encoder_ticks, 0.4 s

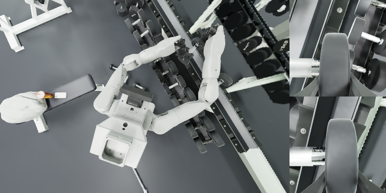R joints -95 -45 81 62 5 -39 84, 797 -362 932, 31 0 -95, 88 -38 29, 34. L joints 73 0 -57 -67 -10 30 79, 646 -276 878, 5 -56 -83, -88 37 -30, 34. Torso joints -591. Base. Camera 81 -47 1708, 11 0 -99, 33 -94 4
962,1533,2972,2757,2105,1608,3008,34,2876,2047,1397,1282,1934,2390,2951,34,-591,0,0,2048

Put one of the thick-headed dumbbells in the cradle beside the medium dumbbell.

962,1533,2972,2757,2105,1608,3008,0,2876,2047,1397,1282,1934,2390,2951,0,-591,4,1,2022
